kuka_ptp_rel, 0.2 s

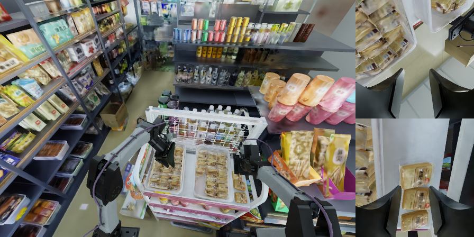R joints 0 85 49 -24 4 1, 321 -321 85, 50 -6 -86, -4 -100 5, 43. L joints -22 112 101 -74 38 -6, 284 76 197, -17 -60 -78, -25 -74 62, 39. Camera -41 31 869, 70 2 -72, 4 -100 1

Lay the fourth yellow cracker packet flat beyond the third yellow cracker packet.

R: PTP_REL {A1 1.92, A2 -3.23, A3 0.72, A4 -0.46, A5 -4.93, A6 -8.11}
R: GRIP(34.8)
L: GRIP(39.9)
